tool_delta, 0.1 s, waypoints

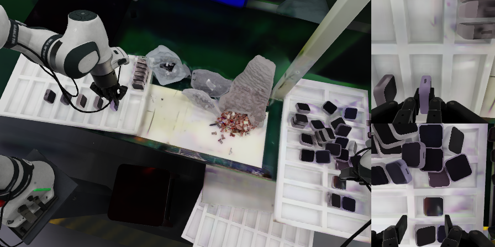R 534 753 77, -2 100 4, 97 3 -24, 61. L -275 798 374, -3 97 -24, 99 -1 -16, 16. Camera 853, 0 94 34, 100 0 0

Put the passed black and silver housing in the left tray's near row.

R500508509497498501499 L500502499499499500484
